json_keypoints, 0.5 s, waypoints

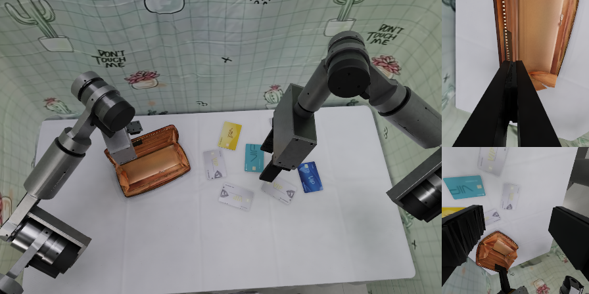R 418 -102 199, -23 28 -93, -94 16 29, 70. L 508 240 122, 9 9 -99, -92 -36 -11, 0. Camera 190 14 832, 39 -2 -92, -5 -100 0
{"right": {"points": [445.8, -135.7, 310.9, 460.0, -109.0, 186.4, 375.2, -94.2, 212.3]}, "left": {"points": [497.8, 229.1, 240.9, 498.8, 236.4, 120.7, 517.3, 243.7, 123.0]}}

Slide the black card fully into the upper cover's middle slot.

{"right": {"points": [445.7, -135.7, 310.6, 460.0, -109.0, 186.1, 375.0, -94.2, 212.1]}, "left": {"points": [496.7, 229.1, 235.2, 497.8, 236.9, 115.0, 516.5, 244.2, 117.4]}}
